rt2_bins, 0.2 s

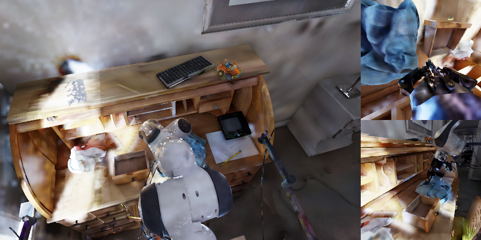R 647 14 339, 33 39 -86, -2 91 40, 9. Camera 67 37 1334, 57 -17 -80, -27 -96 1

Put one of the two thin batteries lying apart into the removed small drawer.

0 128 149 127 130 129 129 255
